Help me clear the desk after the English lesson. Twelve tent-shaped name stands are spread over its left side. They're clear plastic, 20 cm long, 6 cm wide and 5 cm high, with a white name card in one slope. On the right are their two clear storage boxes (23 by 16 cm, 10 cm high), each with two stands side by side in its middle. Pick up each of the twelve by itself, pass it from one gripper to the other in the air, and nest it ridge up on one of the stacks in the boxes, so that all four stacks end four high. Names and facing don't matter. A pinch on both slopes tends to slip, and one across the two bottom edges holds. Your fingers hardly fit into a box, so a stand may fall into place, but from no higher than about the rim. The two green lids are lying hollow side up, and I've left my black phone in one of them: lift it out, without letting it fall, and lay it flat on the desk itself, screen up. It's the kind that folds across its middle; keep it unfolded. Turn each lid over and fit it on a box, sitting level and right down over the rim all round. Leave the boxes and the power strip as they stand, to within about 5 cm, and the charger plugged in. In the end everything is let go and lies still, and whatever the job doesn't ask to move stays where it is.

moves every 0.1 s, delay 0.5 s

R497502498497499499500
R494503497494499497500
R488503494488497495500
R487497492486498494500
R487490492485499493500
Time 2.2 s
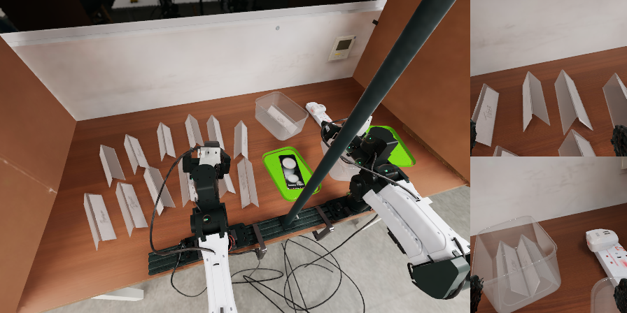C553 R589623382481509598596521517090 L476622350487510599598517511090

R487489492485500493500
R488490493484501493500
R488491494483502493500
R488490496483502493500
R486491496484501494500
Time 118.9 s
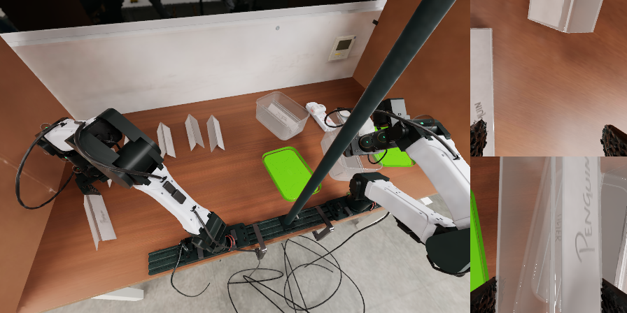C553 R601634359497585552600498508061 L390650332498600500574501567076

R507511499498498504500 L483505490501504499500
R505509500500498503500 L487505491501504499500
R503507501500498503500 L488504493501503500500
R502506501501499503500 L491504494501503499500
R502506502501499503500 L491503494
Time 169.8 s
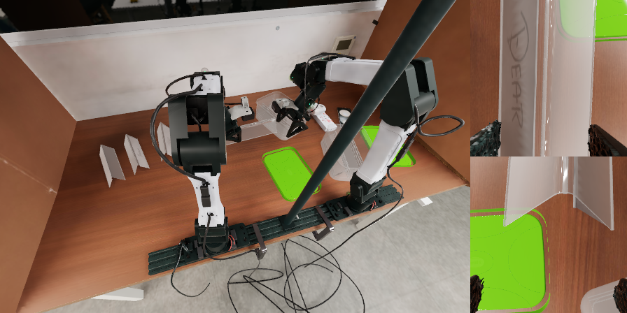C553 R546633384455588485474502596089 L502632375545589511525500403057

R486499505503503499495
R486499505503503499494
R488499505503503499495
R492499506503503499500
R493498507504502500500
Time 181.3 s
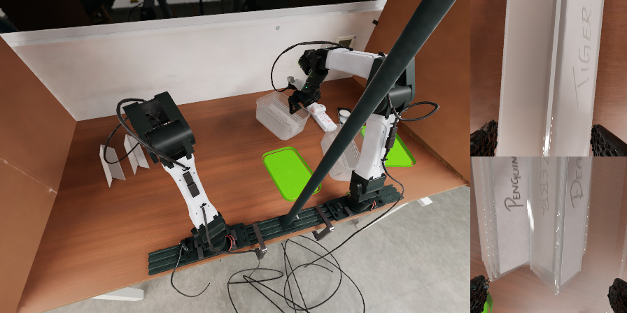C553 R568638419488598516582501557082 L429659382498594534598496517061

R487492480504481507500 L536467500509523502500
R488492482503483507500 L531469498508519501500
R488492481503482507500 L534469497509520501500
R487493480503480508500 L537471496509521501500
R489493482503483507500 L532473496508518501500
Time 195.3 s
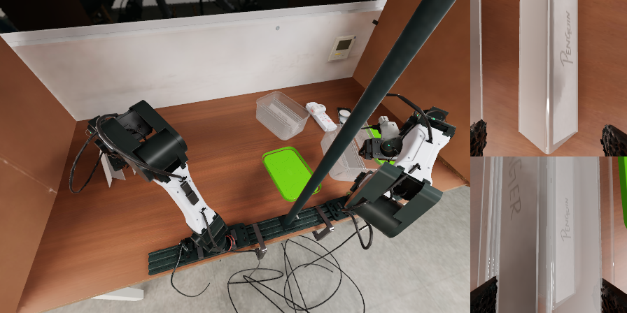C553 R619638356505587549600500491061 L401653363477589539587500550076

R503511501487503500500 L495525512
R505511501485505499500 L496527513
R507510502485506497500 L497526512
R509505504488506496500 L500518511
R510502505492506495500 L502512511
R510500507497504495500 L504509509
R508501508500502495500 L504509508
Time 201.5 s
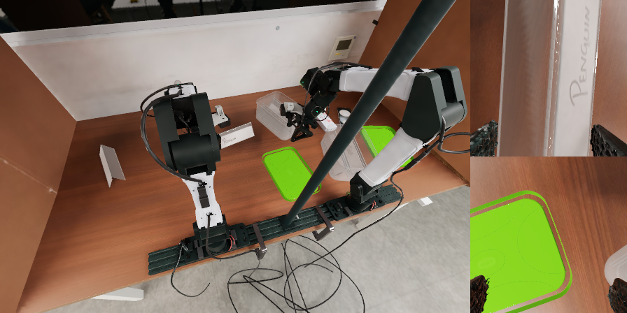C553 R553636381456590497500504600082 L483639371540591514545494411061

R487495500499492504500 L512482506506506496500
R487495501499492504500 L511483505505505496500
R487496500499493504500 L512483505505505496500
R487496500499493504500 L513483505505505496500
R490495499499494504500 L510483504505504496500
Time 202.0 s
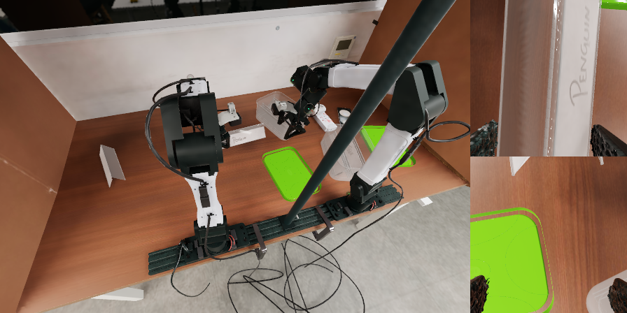C553 R547636384454589492485501599082 L491636372541591510533496406061

R492495499498495503500 L506484504505503496500
R494495498498496503500 L504484504505502496500
R494496498498497503500 L503484505505501496500
R494496498498497503500 L503484505505501496500
R494496498498497503500 L503484505505501496500
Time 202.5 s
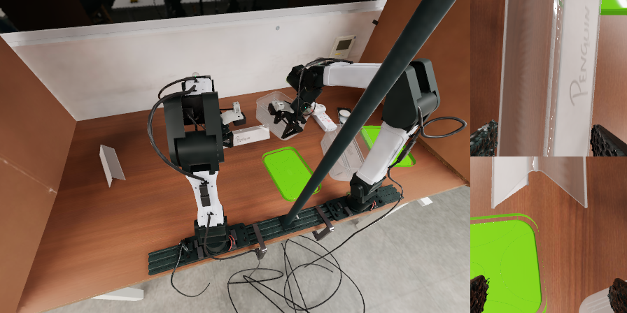C553 R544636385454588490479500598082 L495636372542591508528496404061

R495497498499498503500 L503486504505501497500
R497498499 L501489502504500498500
R498499499 L500492501503500499500
L499492500
L499493500
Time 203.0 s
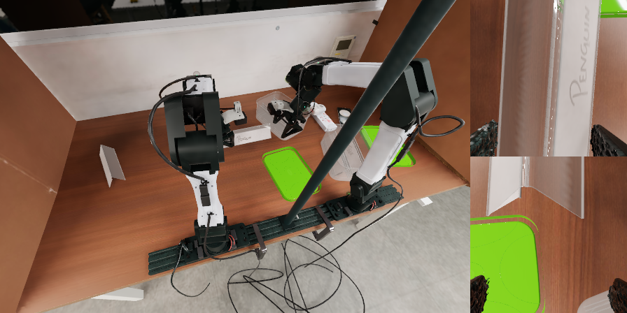C553 R543636385454588489477500597082 L495635372543590508526496404061

L499494500
L500497500
hold
hold
hold
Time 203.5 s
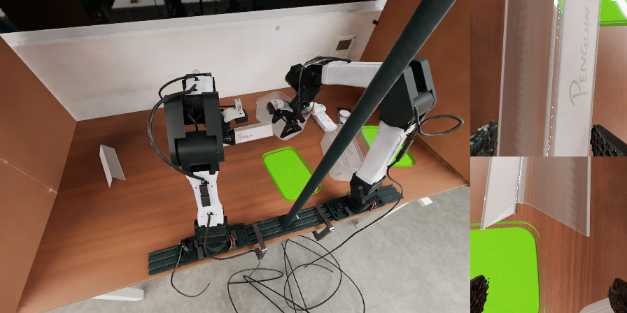C553 R542635384452587487475501597082 L497633373545589510525498403061

hold
R499494495501504496508
R497487489502507492508
R488488490502507493500
R482488495504507496500
R479491498504506498495
R480494499503505499495
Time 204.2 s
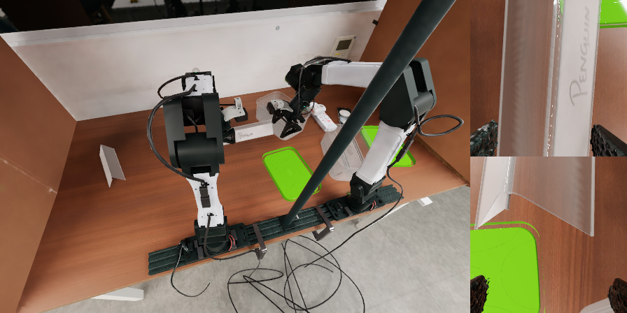C553 R542635384452587487475501597084 L497631373545589511525500403061

R482496502503505499494
R485500503502505499495
R490502504501504498500
R492502504501504499500
R493501504502503499500
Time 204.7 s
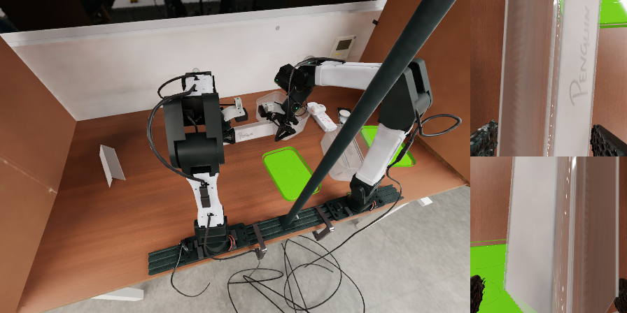C553 R534633379457590487477503597087 L497631373545589511525500403061

R493501503502503499500
R492501503502503499500
R492501504502503499500
R492501504502503499500
R494501505502502500495
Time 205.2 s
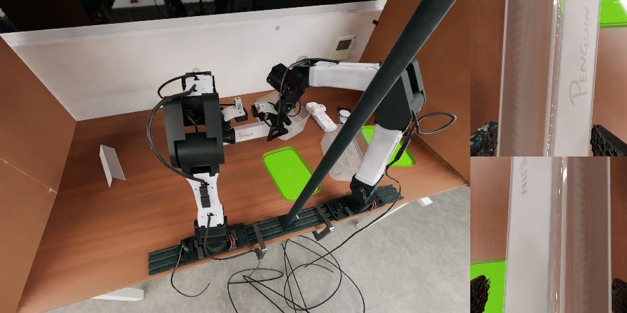C553 R529633378457590488479503598081 L497631373545589511525500403061

R497501506502502500495
R499500506502502500494
R500499506502502500494
R500499506502502500494
R500500506502502500494
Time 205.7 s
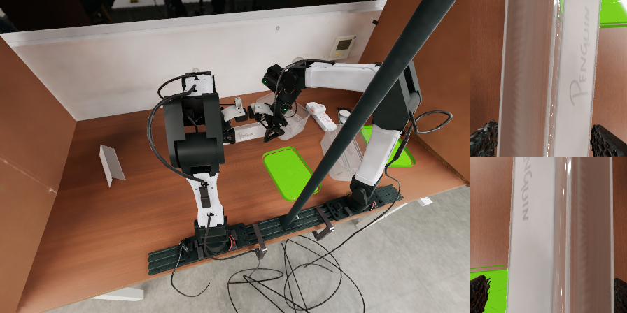C553 R525633377458590488479503598080 L497631373545589511525500403061

R500500505502502500494
R501500503501502499494
R501500502501501499494
R501500501500501499494
R501500500500500500494
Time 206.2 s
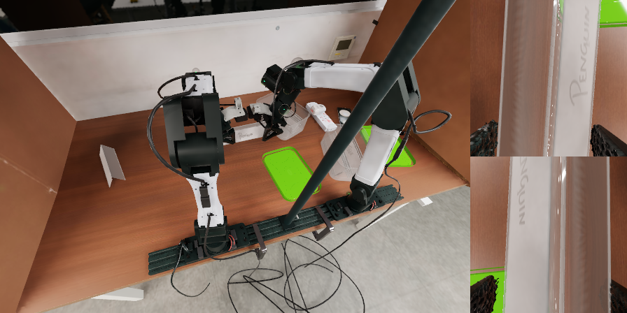C553 R525633377457590489479502598069 L496631373545589511525500403061

R501500500500500500495
R501500500500500500495
R501500500500500500507
hold
hold
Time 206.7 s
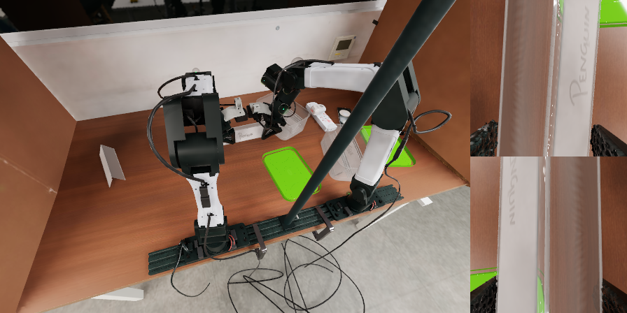C553 R525633378458590491481501598061 L496631373545589511525499403061

hold
L500501500500500500515
L500501500500500500515
L500501499499500500509
hold
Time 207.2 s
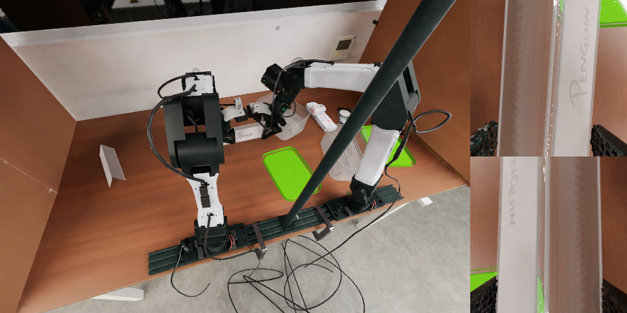C553 R525633378458590491481501598061 L496631373545589511525499403061

hold
hold
R505500500 L490501498
R510500501 L480502496
R519500503 L467504494501495500500
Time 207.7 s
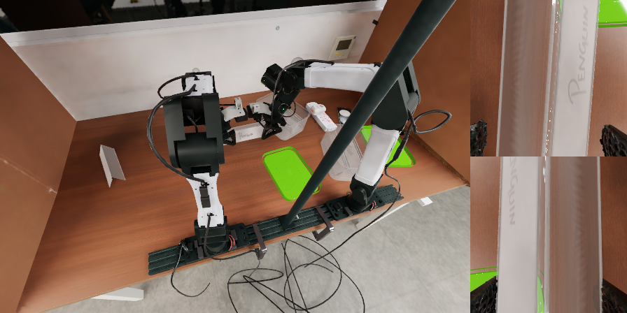C553 R525633378458590491481501598061 L496631373545589511525499403075

R527500504 L460506493502491500500
R528498502 L462507491501490500500
R531494503500500502500 L462506493502488500500
R534493504501502503500 L461506494503486500500
R532494505500503503500 L466506494502486500500
R526496506500506502500 L466506493502485500500
R520497507500508503500 L463506493501482500500
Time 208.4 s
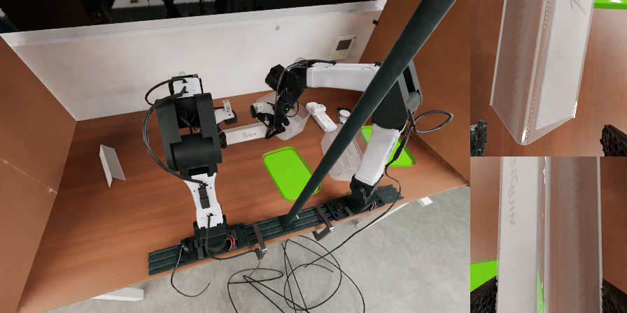C553 R530635380459591491483502598061 L486633370544589513533497406075

R515498505500508502500 L468505494501484500500
R512497508500511503500 L466506494501482500500
R510497509500514503500 L464507493501481500500
R509497507500513502500 L468506493500483500500
R510498508500514502500 L467506492500482500500
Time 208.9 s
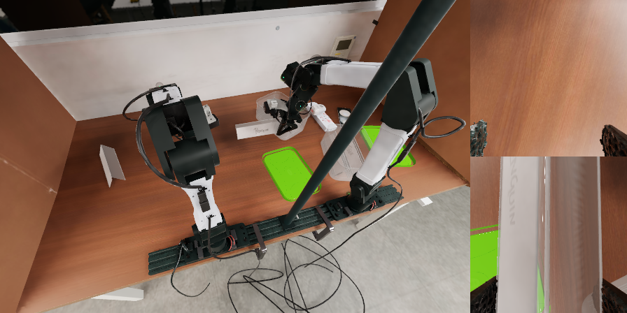C553 R541634385458591495489501599061 L471636367540589522552498414075

R510498510500516502500 L464507492500480500500
R511498509500514501500 L469506493500483500500
R511499509500515501500 L468507492499481500500
R511499511501517501500 L464508492499480500500
R511498508500514500500 L469508492499482500500
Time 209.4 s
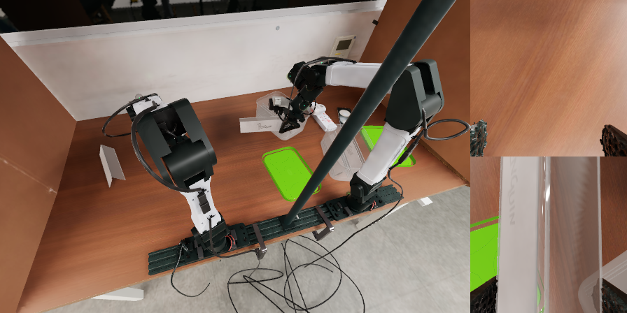C553 R545635389456590501503500600061 L457638364534589532570499429075

R512498509500515500500 L467510491499481499500
R512498511501517501500 L464512490498479498500
R511499509501515501500 L469512491498482498500
R512499509500516500500 L468515491497481498500
R512499511500517501500 L464516491498480498500
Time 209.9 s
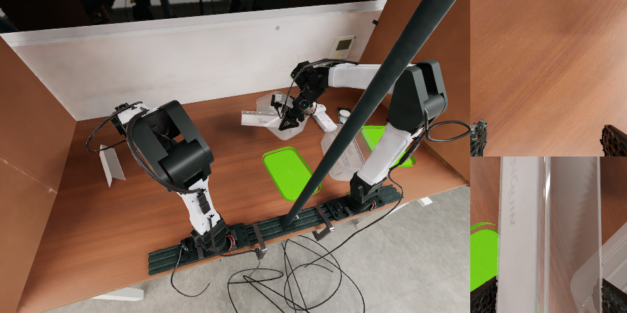C553 R546636393456589509520500598061 L444640362524588540586500448075

R511498510501514501500 L469516491497482498500
R513499510500515500500 L467517490497481497500
R513499511501517500500 L462516491498479498500
R511499510501515500500 L466515491498482498500
R513500510501516500500 L463514491498480498500
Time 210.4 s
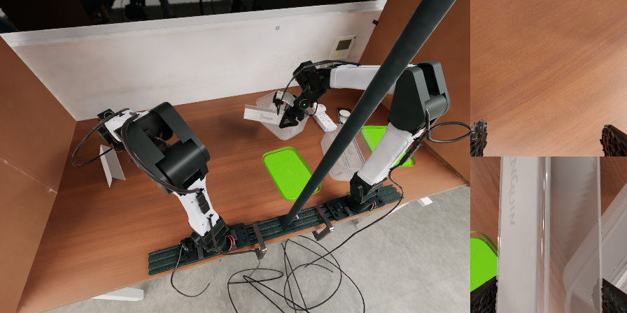C553 R548637398457589516536500593061 L431641360513588546595502470075

R513500512501517500500 L458512492499479499500
R513500510501515500500 L461509494499481500500
R514500511500515500500 L458508493499480500500
R514502512500516500500 L454507494499479501500
R513502511501515500500 L456507493500481501500
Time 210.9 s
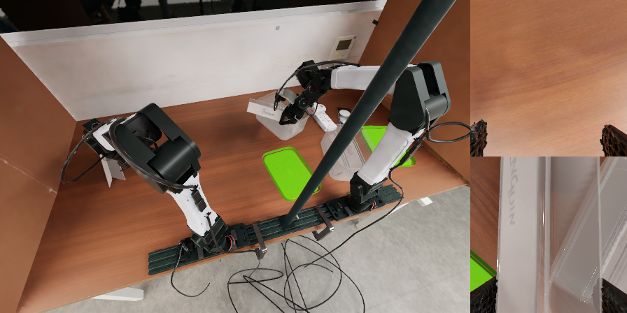C553 R550637402460589524551500586061 L419645356503588546600500493075

R513503512500516500500 L455509491499480500500
R513505511500516500500 L455509492499480500500
R513505511500516500500 L454508492499481501500
R513507509499514499500 L460508492499483501500
R513509507498512499500 L465507493500485501500
